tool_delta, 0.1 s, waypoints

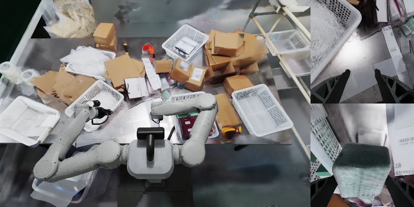R 39 1196 573, 20 86 48, -98 17 9, 70. L -348 1085 492, 32 86 39, 94 -32 -6, 46. Camera 1326, -2 89 46, 100 2 0

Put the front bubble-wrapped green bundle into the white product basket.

R479493464499499501472 L500500501501500501501
